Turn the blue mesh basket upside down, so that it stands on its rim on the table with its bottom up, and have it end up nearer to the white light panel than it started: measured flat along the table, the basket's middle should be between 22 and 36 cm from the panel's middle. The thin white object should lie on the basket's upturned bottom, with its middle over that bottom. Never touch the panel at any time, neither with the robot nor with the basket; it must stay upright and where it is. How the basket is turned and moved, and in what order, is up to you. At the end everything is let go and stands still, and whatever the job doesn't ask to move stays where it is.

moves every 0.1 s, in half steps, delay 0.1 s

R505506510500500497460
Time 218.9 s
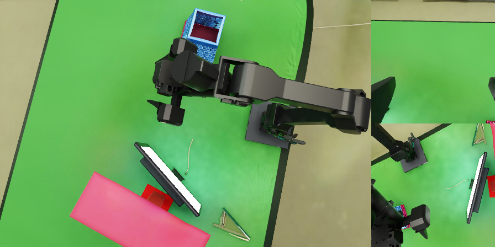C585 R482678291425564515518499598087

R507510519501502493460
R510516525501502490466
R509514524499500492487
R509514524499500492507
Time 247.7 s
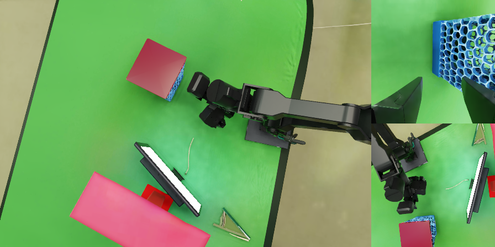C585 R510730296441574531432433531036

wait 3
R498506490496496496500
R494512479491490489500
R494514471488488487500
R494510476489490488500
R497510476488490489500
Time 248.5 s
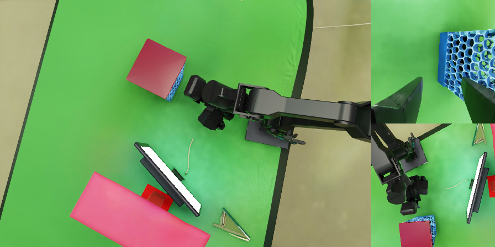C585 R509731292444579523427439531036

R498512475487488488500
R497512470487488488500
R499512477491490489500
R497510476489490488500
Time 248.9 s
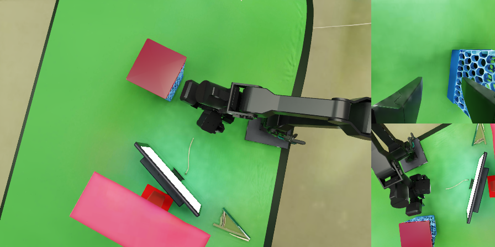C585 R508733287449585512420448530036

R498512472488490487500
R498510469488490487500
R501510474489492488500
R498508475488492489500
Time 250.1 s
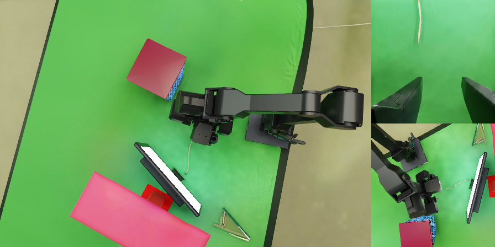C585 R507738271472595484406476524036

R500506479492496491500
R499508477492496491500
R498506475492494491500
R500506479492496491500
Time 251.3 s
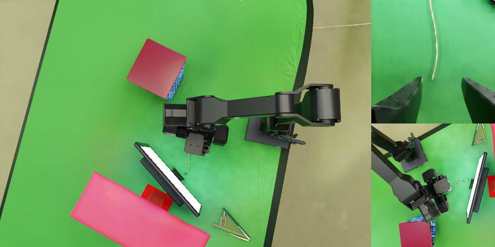C585 R506740260489595471402494519036

R502504491496498496500
R501502490496498496500
R501502490498498496500
R501502490498498496500
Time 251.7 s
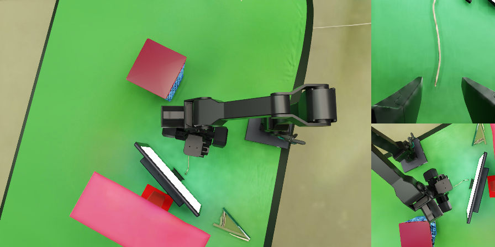C585 R506741259491595469402497518036

R502504491497498495500
R501502490497498495500
R501504490497498495500
R501502490
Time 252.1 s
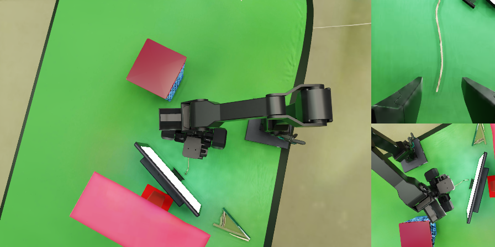C585 R506741257495594468401500517036

R501502493497498497500
R501502496
hold
hold
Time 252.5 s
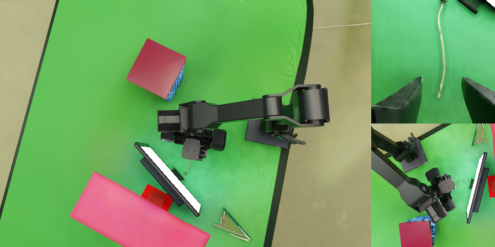C585 R506742256496594466401502516036

hold
R500504497
R500506494
R497508495
R498508496500502497500
R500506497
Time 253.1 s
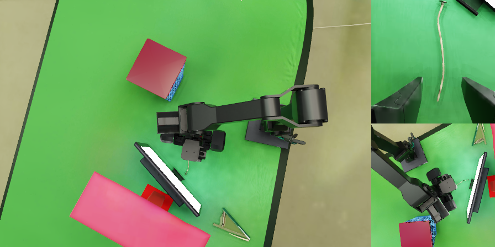C585 R506743255497594466401502516036

R498504496
R497506495
R494508495
R498510496500502500500
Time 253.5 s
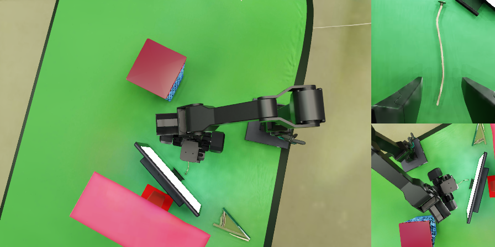C585 R505744254497594466401503516036

R498506496
R498504496
R498506496
R497508495500502497500
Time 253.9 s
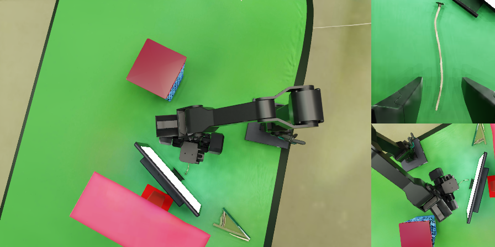C585 R505745253497594466402503517036

R497508495
R497504497
R501508499
R500508500
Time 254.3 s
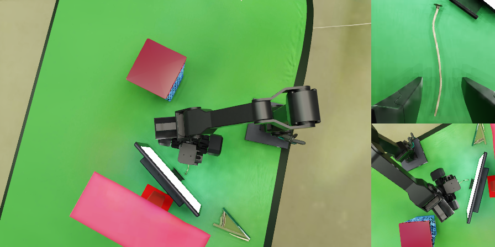C585 R504746252497594466402504518036

R499510499
R500510497
R501506499
R500506500
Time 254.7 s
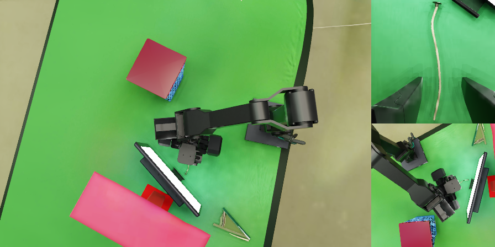C585 R504748252497594466402504518036

R500508500
R501512501
R501508501
R501508501
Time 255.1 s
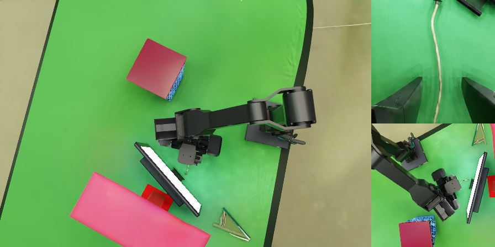C585 R504749252497594466402504518036

R503510500
R503508500
R501508501
R500508500
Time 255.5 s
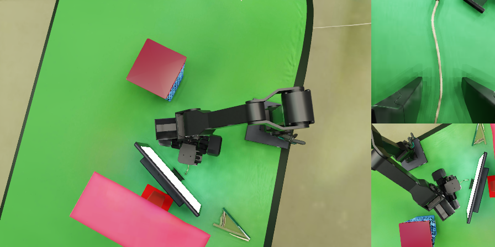C585 R504751252497594466402504518036

R500500500
R500500500
R500500500
R501498501
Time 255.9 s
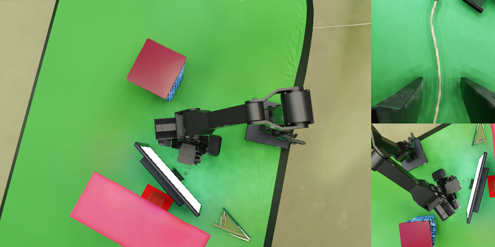C585 R504751252497594466402504519035

R500496500
hold
R500498500499500501465
R500502500500500503465
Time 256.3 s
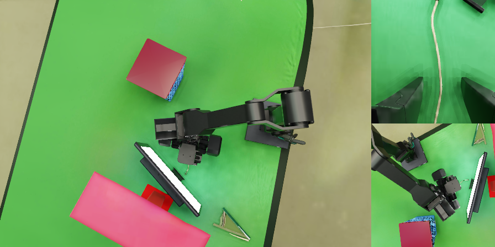C585 R504751252497594466402504519028

R501504499500500500480
hold
hold
hold
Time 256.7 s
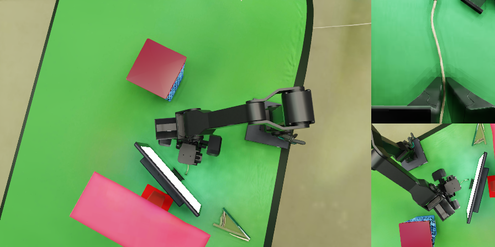C585 R504751252497594466402503519003

hold
R500500500
hold
R500498500
R500500500
R500500500
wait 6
R502472510500504500498
R503444521500506500498
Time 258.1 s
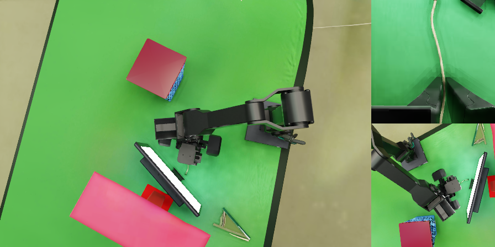C585 R504750252497594465402503519003

R491420532500512503498
R481412537500518503498
R474404544499524501498
R474398547500528500500
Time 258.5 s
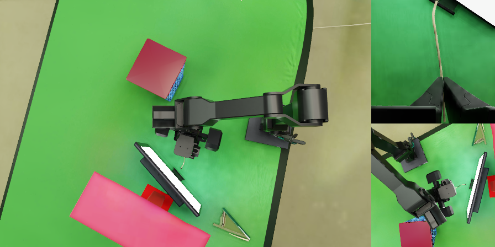C585 R501735258493594466404503528000

R483396546500528500500
R491394546500528500500
R492404554500528500500
R489416560500528500500
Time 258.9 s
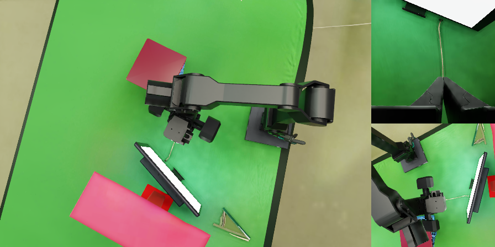C585 R498714268487594468411503546000

R486448549500520500500
R486478533500512500500
R489494525500506500500
R487490526500506500500
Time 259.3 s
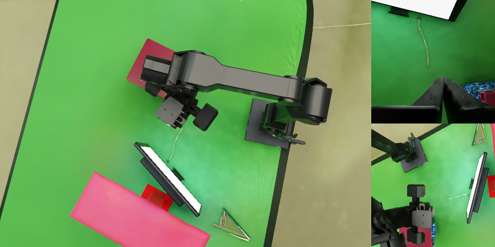C585 R495706277483594470418504557000

R487490526500506500500
R487490526500508500500
R489492525500508500500
R492494515
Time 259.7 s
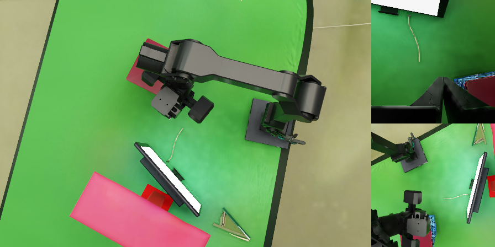C585 R492704282482594471421504561000

R494496516
R491498522500504500500
R490496529499506501500
R489496528499506501500
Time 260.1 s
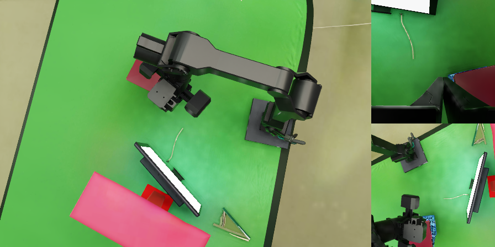C585 R491703286481594472423504564000

R490496526500506500500
R490496526
R487496526500506500500
R489498525500506500500
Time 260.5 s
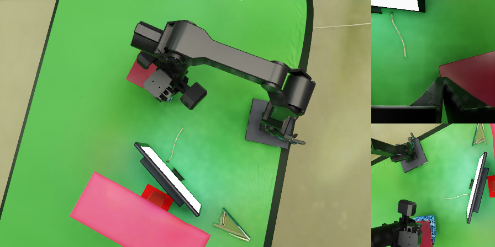C585 R488703292480594472426504567000

R493500526500506500500
R495498527500506500500
R493498529500506500500
R492498527500506503500
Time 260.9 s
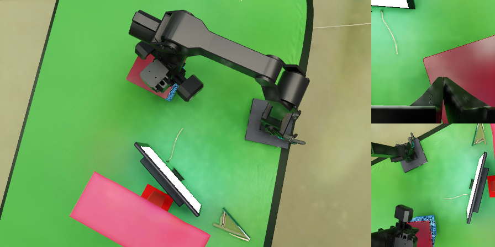C585 R487703297479594473429504570000

R493498529
R493498529500504500500
R493498529500506500500
R494498524500506500500
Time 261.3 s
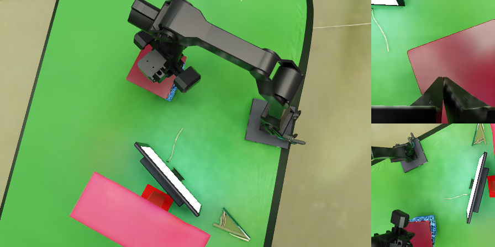C585 R485703303478594474431504572000

R496502523500504500500
R496506526500504500500
R496508526500506500500
R496506523
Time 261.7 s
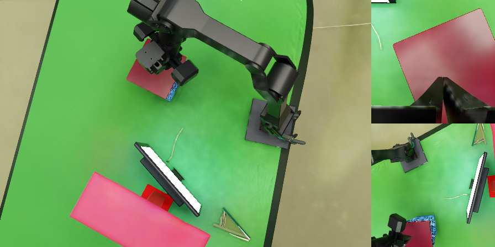C585 R484704308477594474434504575000

R497504521500504500500
R496502520
R498508514501504501500
R499512507
